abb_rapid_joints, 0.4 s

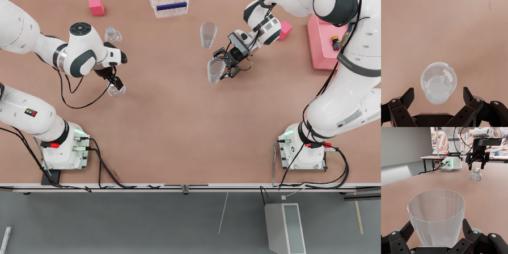R joints 13 35 10 -126 69 109 -158, 317 -142 70, -52 79 -34, 84 55 0, 89. L joints -23 -8 -18 -170 -11 161 9, 254 337 66, -1 -1 -100, -63 -78 2, 89. Camera -296 -15 1035, 33 -1 -94, 0 -100 1
T_ROB_R: MoveAbsJ [12.6,34.9,9.9,-126.1,69.1,109.1,-157.7], vmax, fine, tool0;
T_ROB_R: g_MoveTo 88.8;
T_ROB_L: MoveAbsJ [-22.5,-8.3,-18.1,-170.4,-10.5,161.3,9.4], vmax, fine, tool0;
T_ROB_L: g_MoveTo 88.8;

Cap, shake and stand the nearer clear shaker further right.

T_ROB_R: MoveAbsJ [12.5,34.5,10.4,-127.4,71.4,110.9,-158.4], vmax, fine, tool0;
T_ROB_L: MoveAbsJ [-20.5,-7.5,-19.7,-169.8,-7.7,161.3,6.9], vmax, fine, tool0;
